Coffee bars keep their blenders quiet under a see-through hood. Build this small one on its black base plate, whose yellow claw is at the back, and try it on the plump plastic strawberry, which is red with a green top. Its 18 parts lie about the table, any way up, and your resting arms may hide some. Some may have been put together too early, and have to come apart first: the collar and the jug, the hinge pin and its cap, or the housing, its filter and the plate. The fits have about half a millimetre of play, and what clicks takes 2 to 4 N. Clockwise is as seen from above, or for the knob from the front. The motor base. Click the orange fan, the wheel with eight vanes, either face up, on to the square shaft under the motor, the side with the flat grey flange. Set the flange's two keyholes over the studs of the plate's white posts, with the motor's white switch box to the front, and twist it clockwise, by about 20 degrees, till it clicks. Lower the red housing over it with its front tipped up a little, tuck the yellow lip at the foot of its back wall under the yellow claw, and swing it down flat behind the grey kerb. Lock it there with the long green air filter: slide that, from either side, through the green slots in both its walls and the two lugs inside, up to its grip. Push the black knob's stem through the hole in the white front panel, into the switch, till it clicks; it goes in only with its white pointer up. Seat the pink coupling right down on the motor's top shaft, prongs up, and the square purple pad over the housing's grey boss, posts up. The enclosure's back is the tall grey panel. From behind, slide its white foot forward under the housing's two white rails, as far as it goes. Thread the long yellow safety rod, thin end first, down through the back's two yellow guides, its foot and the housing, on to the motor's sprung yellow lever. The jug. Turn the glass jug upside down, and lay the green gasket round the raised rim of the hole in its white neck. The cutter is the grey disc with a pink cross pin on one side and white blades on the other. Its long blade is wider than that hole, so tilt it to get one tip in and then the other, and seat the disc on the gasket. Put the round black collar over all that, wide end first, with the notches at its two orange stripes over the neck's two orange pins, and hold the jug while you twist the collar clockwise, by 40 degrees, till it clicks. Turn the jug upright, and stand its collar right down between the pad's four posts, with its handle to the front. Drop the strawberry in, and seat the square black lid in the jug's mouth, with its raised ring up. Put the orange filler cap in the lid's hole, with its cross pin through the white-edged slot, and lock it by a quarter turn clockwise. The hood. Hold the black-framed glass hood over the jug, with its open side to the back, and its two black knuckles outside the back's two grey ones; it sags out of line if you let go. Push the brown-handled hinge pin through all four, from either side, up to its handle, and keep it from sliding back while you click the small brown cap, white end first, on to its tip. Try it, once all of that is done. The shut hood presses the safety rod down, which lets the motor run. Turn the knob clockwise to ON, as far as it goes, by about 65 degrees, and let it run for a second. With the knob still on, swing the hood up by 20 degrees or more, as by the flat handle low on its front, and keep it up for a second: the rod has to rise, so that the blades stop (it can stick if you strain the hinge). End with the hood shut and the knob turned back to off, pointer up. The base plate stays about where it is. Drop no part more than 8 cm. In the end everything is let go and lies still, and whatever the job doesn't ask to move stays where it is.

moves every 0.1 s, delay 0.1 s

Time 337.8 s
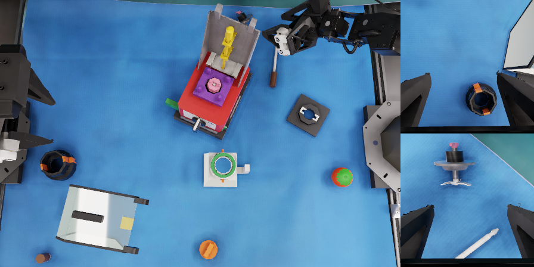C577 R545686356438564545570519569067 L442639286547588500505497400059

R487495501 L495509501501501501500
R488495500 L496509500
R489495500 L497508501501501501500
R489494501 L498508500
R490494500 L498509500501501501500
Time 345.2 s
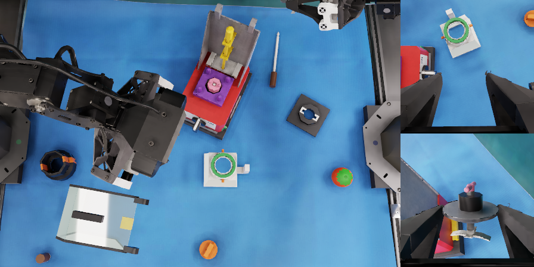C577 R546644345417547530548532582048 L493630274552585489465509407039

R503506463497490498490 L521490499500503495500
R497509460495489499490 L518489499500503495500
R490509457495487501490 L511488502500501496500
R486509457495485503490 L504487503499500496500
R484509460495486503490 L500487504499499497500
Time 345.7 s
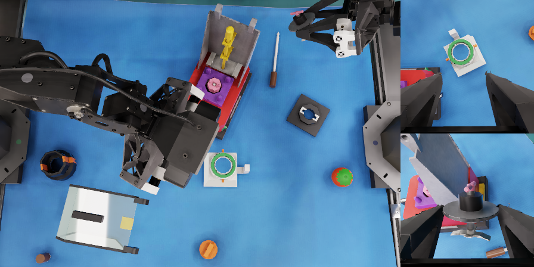C577 R547645330414548515535535587048 L502631272553584487460511409039

R485507460495486504490 L499486504499499497500
R486507458494486505490 L499486504499499497500
R487507460494487505490 L499487504499499497500
R489506460493487505490 L499488504500499497500
R490507457493486505490 L498490502
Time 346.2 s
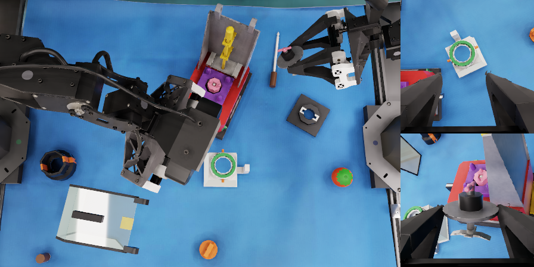C577 R542645313409542494513541590048 L502630273554583487461511409039

R491506460494487505490 L499493501
R493504459494487506490 L499497500
R495503457493487506490
R496503460493488506490
R498502459493488507490
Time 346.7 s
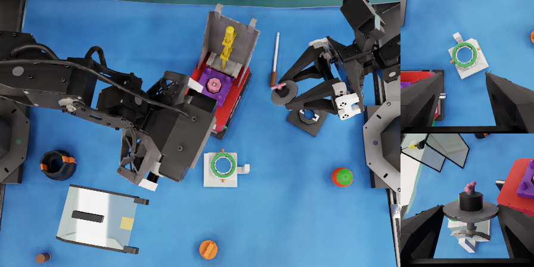C577 R538645297409531474490546588048 L502628273555582487461512409039

R500501458493487507490
R501501461494488506490
R496497462493488507490
R490494461492487508490
R491496469493489506490
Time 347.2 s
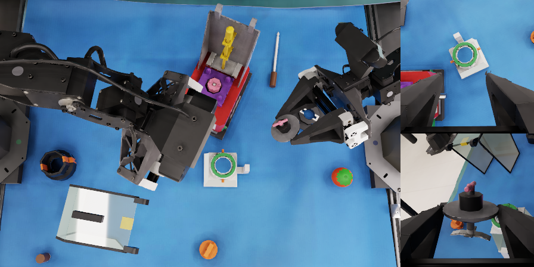C577 R537642280412517455468549581048 L502628273555582487461512409039

R480497479494490504490
R467495488495491503490
R459494490496491503490
R472496491497493502490
R475500492498494501490
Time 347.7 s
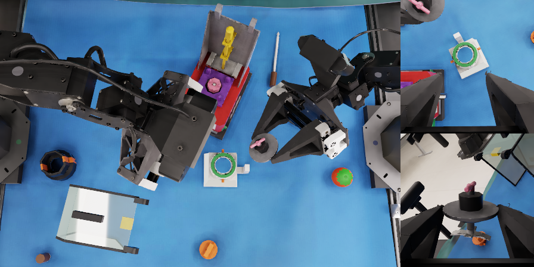C577 R527640273419508442454552572048 L502628273555582487461512409039

R474502494498494501490
R473503493498494501490
R477502493498495501490
R481502492499496502490
R488501493499497502490
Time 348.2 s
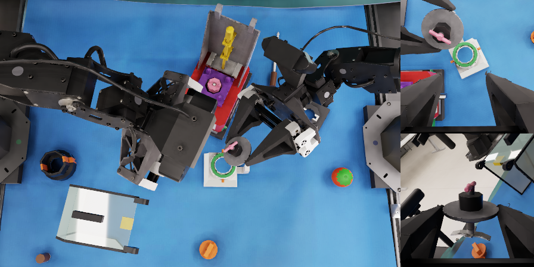C577 R517641272424506436448554567048 L502628273555582487461512409039

R490501494499497501490
R490501495
R490501494
R491502493499497501490
R491502493499497501490
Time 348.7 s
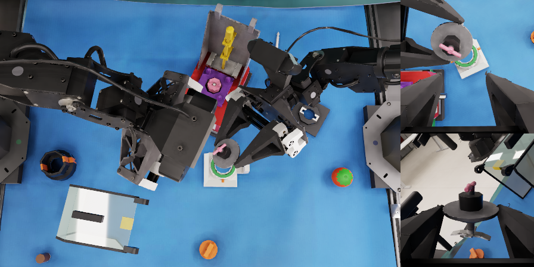C577 R513642271425505434446553565048 L502628273555582487461512409039

R490502494
R493500494
R496499495
R498499495
R498500496
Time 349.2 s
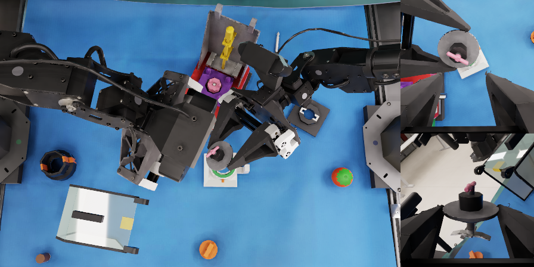C577 R511642271426505432445554564048 L502628273555582487461512409039

R498500496
R498499496
R499499496
R499499498
hold
hold
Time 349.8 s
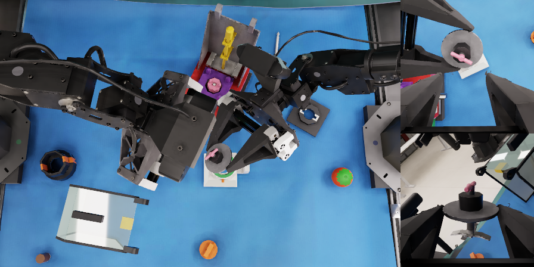C577 R510642270427504432444553563048 L502628273555582487461512409039

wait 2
L506509499499501500500
L511515498
L513520499498500500500
L508516500
L507515501
L507515501
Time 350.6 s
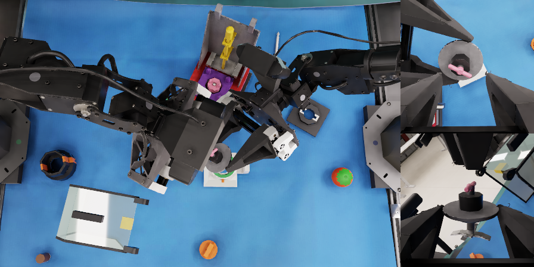C577 R510642270427504432444553563048 L505631272557581485461511409039

L508515501499500501500
L507513501
L506513502
L506513503
L506513502
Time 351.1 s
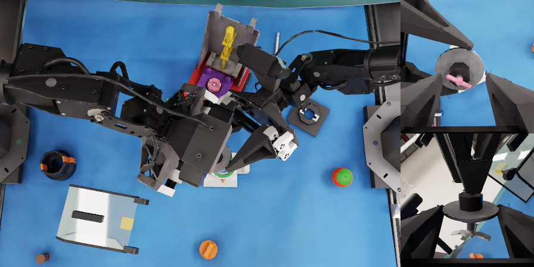C577 R510642270427504432444553563048 L507635271557581484460510409039

L505511502
L503509503
L502506502
L501505503
L501506503
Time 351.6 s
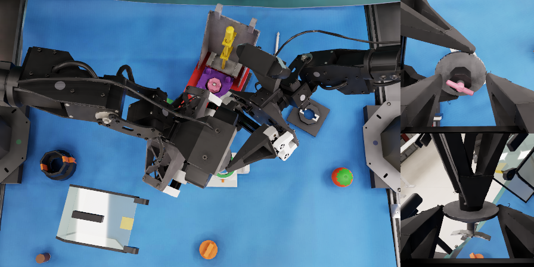C577 R510642270427504432444553563048 L509637271557581484461510409039

L501506503
L501506503
L500504502500500501461
L500503502500500501461
L500501501500500501476
L499501500500500501481
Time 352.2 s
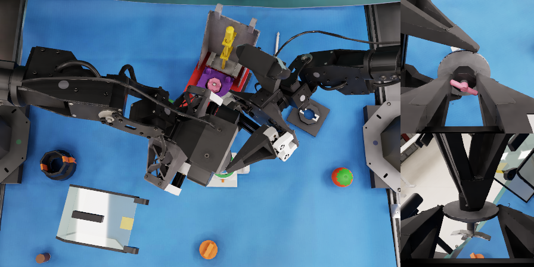C577 R510642269427504432444553563048 L509638271556581484461510409020

L500500500500500501481
L500500500500500501481
hold
hold
hold
hold
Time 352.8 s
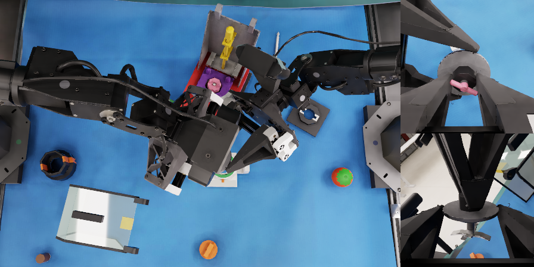C577 R510642269427504432444553563048 L509638271556582484460509409020

R500500500499500500514
R500499500499500500512
R500499500500500500510
L501498499
L501497499
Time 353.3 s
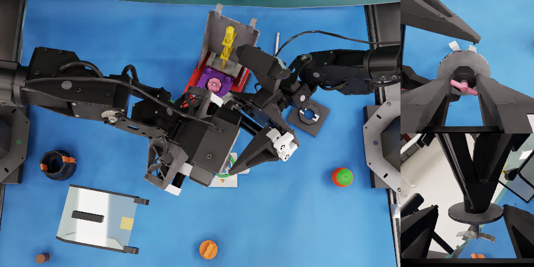C577 R510642269427504432444553563059 L509639271554582484460509409020

L501498500
R508499508 L500498499
R514499514 L500498500
R518498517
R517498516
R514499510
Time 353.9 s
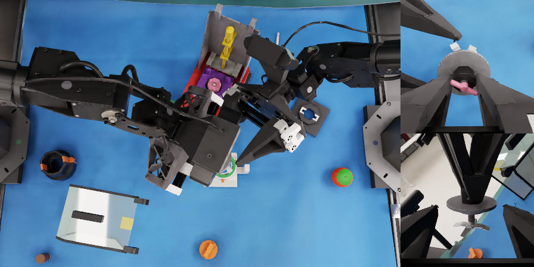C577 R514641273427504432444553564059 L509639271555582485460509409020

R512500508
R511501506
R510501506
R510501507
R510500506
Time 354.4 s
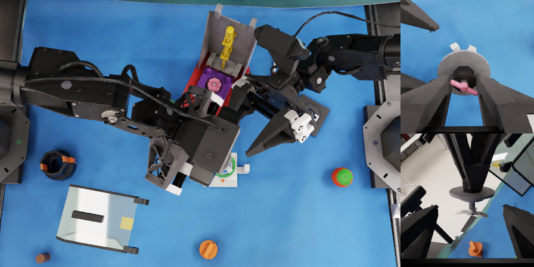C577 R517641277427504432443553563059 L509639271555582485460509409020

R510501506
R508500504
R505501502
R504501501
R503502500
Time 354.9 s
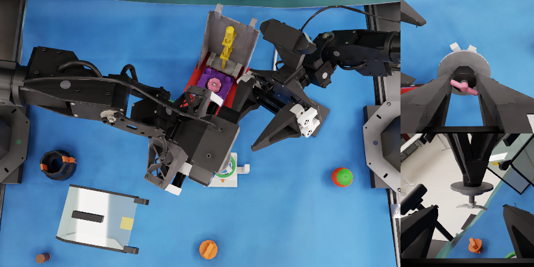C577 R519641278427504432443553563059 L509638271555582484460509409020

R503502500
R503502500
R503501500
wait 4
R509505489
R519511479
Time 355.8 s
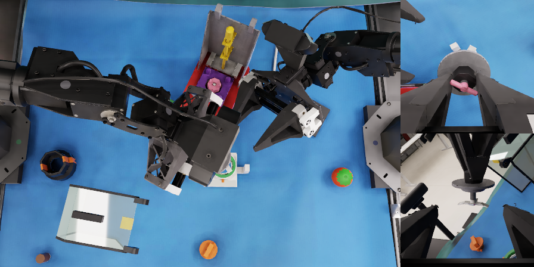C577 R521641278427504432444554563059 L509639271555582484460509409020

R524513472
R517509477
R510509484505504502500
R506511489511510503500
R499509497514513503500
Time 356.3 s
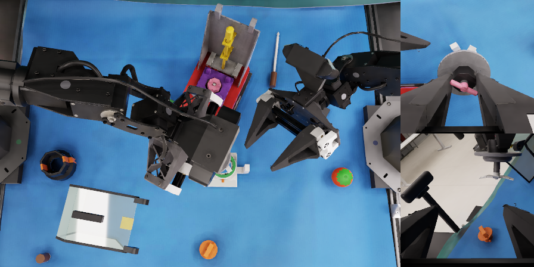C577 R528646271424505435446550568059 L509639271555582484460509409020

R492504506515515502500
R486500516515516501500
R485497519515516501500
R486495521514516500500
R487492522514517500500
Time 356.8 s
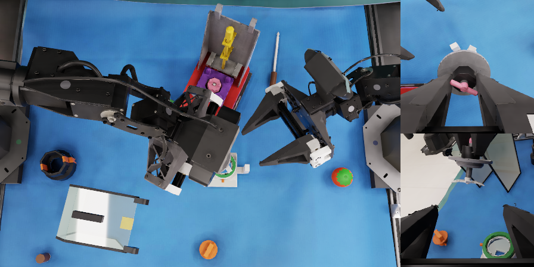C577 R524646277411515458463530588059 L509639271555582484460509409020

R489490524514517499500
R491488524513517498500
R495487525512517496500
R498486525511517495500
R504487524510517492500
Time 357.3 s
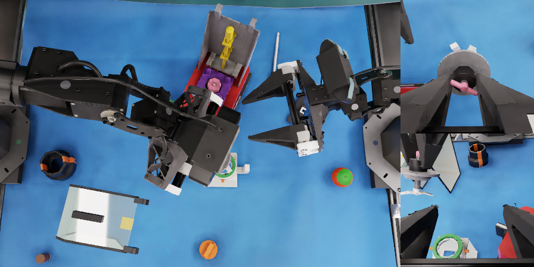C577 R522644289404525488490511599059 L509639271555582484460509409020

R509488522509516490500
R517491517508515487500
R523493514506513485500
R529496505503509483500
R535501499499507480500
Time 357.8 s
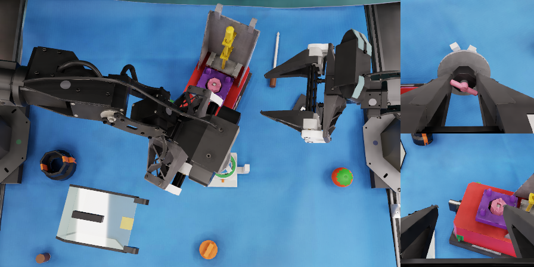C577 R531641298411543515515496599059 L509639271555582484460509409020

R537503491496504480500
R536503486497500480500
R525500488498498486500
R524500485497496487500
R527500483497495486500
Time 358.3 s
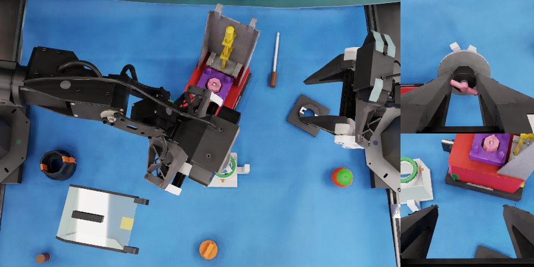C577 R548644295427566517519496598059 L509639271555582484460509409020

R524500483497494487500
R522499483497493488500
R520498485498493490500
R518497486498494491500
R515498488498494492500
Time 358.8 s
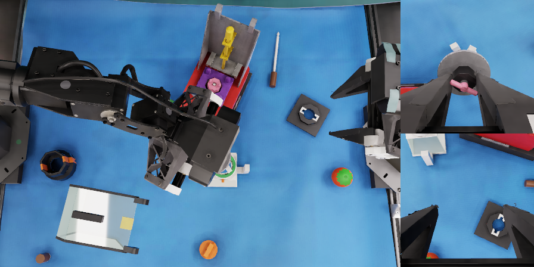C577 R561645289439579508511499599059 L509639271555582484460509409020

R508497491499495495500
R506496493500496496500
R504496493500496496500
R504496493500496496500
R503496494500496497500
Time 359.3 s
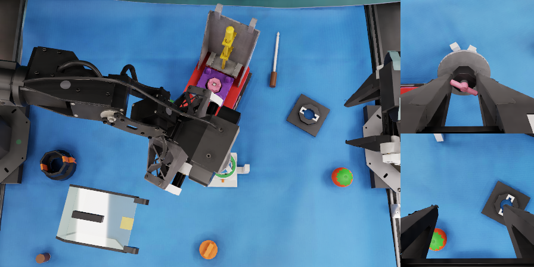C577 R566645286445583503506501600059 L509639271555582484460509409020

R503496494500496497500
R503496495500496497500
R502496495500497497500
R499495496
R497495497
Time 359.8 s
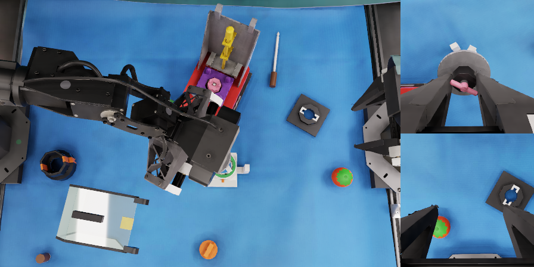C577 R570646284448586500503502600059 L509639271555582484460509409020

R496496498
R495496499
R495496499
R495496499
R497498499
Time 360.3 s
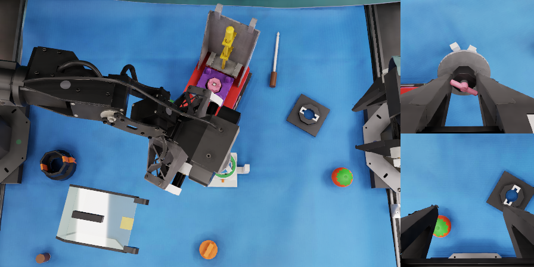C577 R569645284448586500502502600059 L509639271555582484460509409020

R498499499
hold
hold
hold
hold
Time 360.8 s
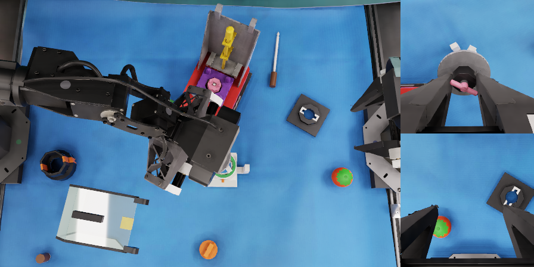C577 R569644284449586500501501600059 L509639271555582484460509409020

hold
L502506498506505503490
L504512496511510505490
L506516496514513507490
L507518494515514508490
L507517495516514509490
L507516496516513509490
